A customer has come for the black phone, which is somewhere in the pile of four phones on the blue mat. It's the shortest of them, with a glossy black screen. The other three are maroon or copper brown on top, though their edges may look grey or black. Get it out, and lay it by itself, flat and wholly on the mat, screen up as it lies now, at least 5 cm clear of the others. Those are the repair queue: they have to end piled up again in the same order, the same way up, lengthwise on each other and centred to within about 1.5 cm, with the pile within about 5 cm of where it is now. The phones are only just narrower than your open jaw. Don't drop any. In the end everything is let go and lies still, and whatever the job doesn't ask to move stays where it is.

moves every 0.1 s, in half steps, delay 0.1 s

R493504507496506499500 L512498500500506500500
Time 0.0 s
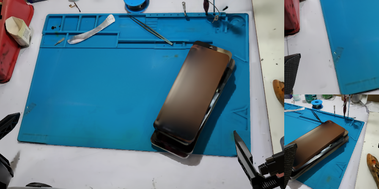C565 R521630291466527590594506534083e503634223 L406657317531558575595491469082e386637241

R486510512492512499500 L526494499500510502500
R473518525484522498500 L553490499500522502500
R466524532478528499500 L569486499497530504500
R459530537476532501500 L579486496497534504500
R457532535473532503500 L584488493496534503500e484496560
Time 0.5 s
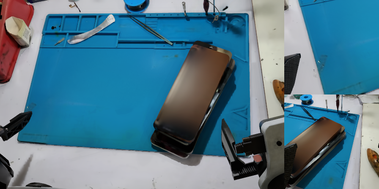C565 R517633296481536591598507518083e502635224 L415655317541558571589491456082e385637245

R465524522481518504500 L554496491496522503500e481490536
R455522522483516508500 L556496491496524503500
R460520531485526506500e547482526 L565492495496528503500
R461516521487516506500 L551494497497522504500
R461520519485520510500 L552500491495522505500e502494549
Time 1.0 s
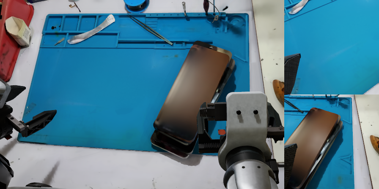C565 R509639303498551586599510496083e512628225 L431651316554560559577493437082e384637259

R464524526481528508500e527520572 L562496492496526503500e508492562
R465520520485518508500e520516559 L551494495496522501500
R468530516481520510500 L552498491496522503500
R469532522479526509500 L563494494497528506500
R471524520485518508500 L549494496497522504500e509484552
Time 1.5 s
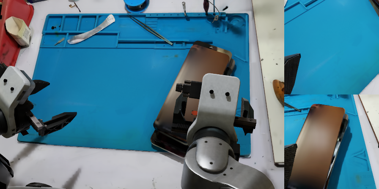C565 R503642309511559580596513477083e516631238 L444649315563560549564494424082e387637270

R472534514481520510500 L545502494495522505500e504478545
R475534519481522508500e494512560 L551496495496522503500
R473526525485520508500e496508562 L557488499500522502500
R488534517487516504500 L541496495497518504500e509478538
R494532517493512505500 L529500498499514504500e494472527
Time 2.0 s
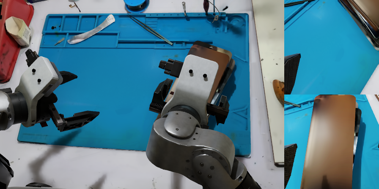C565 R497649313517570569591516462083e515635251 L454648313568563537551495414082e391634281

R500528518498508502500 L526496499500510500500
R499518520500504500500 L526492501500508500500
R498512518500504500500e502498512 L520492505500506500500
R498508516e504496513 L514494504502506500500e491474519
R496506512 L509496505502504500500e484470516
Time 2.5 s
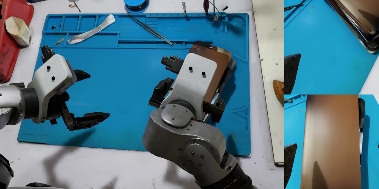C565 R497655315520573565589515456083e513637253 L458648313569564532546495411082e391631285

R498504512502502500500 L514490504502504500500
R498502514 L518490502500506498500
R498502516 L513492506
R498500512504502501500 L509492507e492480511
R497496510 L505490509e491480509
